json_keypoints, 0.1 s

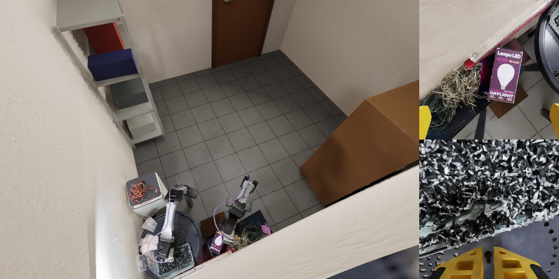R 435 -184 63, 23 7 -97, 30 -96 0, 4. L 281 172 297, 46 0 -89, -1 -100 0, 93. Camera 448 92 1635, -52 -13 -85, -24 97 0
{"right": {"points": [407.4, -192.1, 179.2, 431.3, -172.3, 62.6, 438.5, -195.7, 62.7]}, "left": {"points": [225.3, 172.6, 403.8, 279.9, 115.7, 297.2, 281.3, 228.7, 297.4]}}

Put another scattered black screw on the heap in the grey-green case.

{"right": {"points": [419.2, -176.4, 169.6, 450.9, -150.3, 56.4, 458.4, -168.9, 56.0]}, "left": {"points": [225.2, 172.6, 403.9, 279.9, 115.7, 297.3, 281.2, 228.7, 297.6]}}
